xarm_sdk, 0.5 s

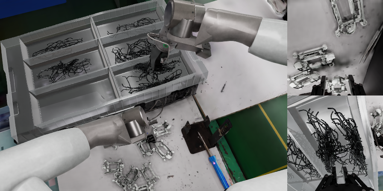R 527 -15 243, 18 24 -95, -94 33 -9, 14. L 375 30 41, 13 -31 -94, 99 -2 15, 49. Camera 119 149 905, 42 -14 -89, -33 -94 -1
right.set_servo_cartesian([527.2, -14.7, 242.8, -174.5, 16.8, -107.9])
right.set_gripper_position(172)
left.set_servo_cartesian([375.5, 30.3, 40.7, 171.2, 17.5, 86.1])
left.set_gripper_position(595)

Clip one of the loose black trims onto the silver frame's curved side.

right.set_servo_cartesian([533.9, 23.5, 217.8, -180.0, 12.2, -117.3])
right.set_gripper_position(171)
left.set_servo_cartesian([375.5, 30.5, 40.6, 171.2, 17.5, 86.1])
left.set_gripper_position(74)
